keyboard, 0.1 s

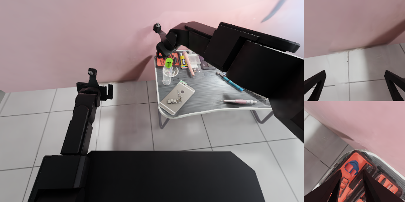R 46 472 546, -33 88 34, 72 1 69, 36. L -258 523 385, -12 56 82, 98 17 2, 99. Base. Camera 503, -1 87 50, 100 1 0

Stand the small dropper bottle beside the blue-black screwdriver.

R> d1 r7 s4 x1 L> x1 B 0 0 0.1
